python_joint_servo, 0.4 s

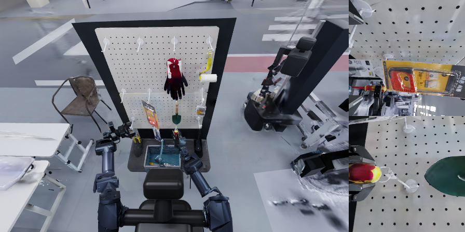R joints -17 -10 29 -94 -18 9 -12, 608 -31 329, 95 31 3, 31 -95 -6, 32. L joints -39 25 5 -61 19 9 -80, 609 280 404, 44 -90 2, -90 -44 0, 107. Camera -107 -68 1318, 67 4 -74, 2 -100 -3
right.servo_j([-0.304, -0.168, 0.499, -1.649, -0.316, 0.159, -0.207])
right.gripper.move(0.032)
left.servo_j([-0.685, 0.439, 0.089, -1.060, 0.331, 0.159, -1.391])
left.gripper.move(0.107)

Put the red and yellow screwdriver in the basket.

right.servo_j([-0.260, -0.266, 0.571, -1.793, -0.390, 0.186, -0.323])
right.gripper.move(0.000)
